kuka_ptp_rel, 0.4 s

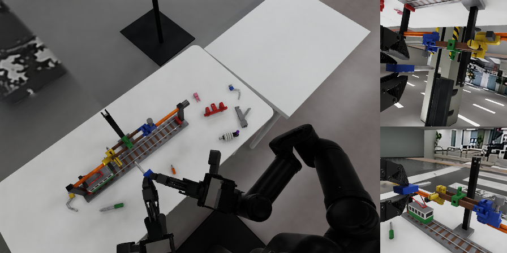R joints 143 -133 -86 -138 -112 -63 -27, 435 -10 252, 85 43 -31, -23 -23 -95, 12. L joints 4 40 -52 -124 121 -27 -7, 442 14 244, 86 -50 2, 5 12 99, 25. Camera 242 6 1053, 28 -27 -92, -69 -72 0

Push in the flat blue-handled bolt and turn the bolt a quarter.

R: GRIP(0.0)
L: PTP_REL {A1 -1.03, A2 -0.85, A3 -0.03, A4 0.94, A5 0.22, A6 0.25, A7 0.40}
L: GRIP(0.0)
